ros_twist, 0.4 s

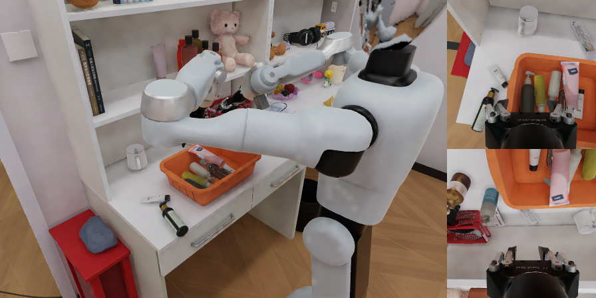R 607 -160 290, 77 -12 -63, 15 99 -1, 43. L 548 98 267, 33 -2 -94, 5 -100 3, 75. Camera -159 778 835, 54 -66 -53, -78 -63 0

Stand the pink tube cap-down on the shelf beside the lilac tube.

right_twist: {linear: {x: -0.066, y: -0.061, z: -0.090}, angular: {x: 0.08, y: 0.45, z: 0.00}}
right_gripper: {position: 0.042}
left_twist: {linear: {x: 0.000, y: 0.000, z: 0.000}, angular: {x: 0.00, y: 0.00, z: 0.00}}
left_gripper: {position: 0.074}
